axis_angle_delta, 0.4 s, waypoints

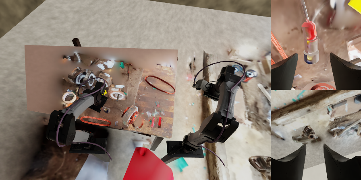R 263 -472 223, 23 -11 -97, 89 -38 25, 35. L 250 258 71, 29 21 -93, 90 -39 19, 63. Camera -182 15 982, 53 1 -85, 3 -100 1

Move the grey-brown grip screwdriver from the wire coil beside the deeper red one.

right position: 0.0 0.0 0.0; gripper: 3.4
left position: 0.1 0.0 -4.6; rotation: 0.56 -0.18 -0.81 0.6; gripper: 6.3
